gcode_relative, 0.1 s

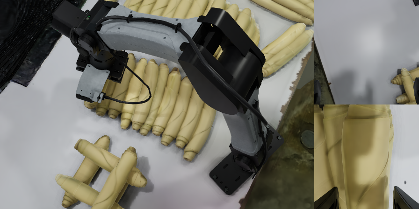R 386 -101 51, 12 9 -99, 83 54 15, 59. L 276 277 296, 45 0 -89, 3 -100 2, 98. Camera 61 9 796, 22 -20 -95, -66 -75 0

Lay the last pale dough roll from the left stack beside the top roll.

T1 G91 G1 X-0.3 Y0.1 Z0.1 A0.0 B0.0 C0.0 S60.4
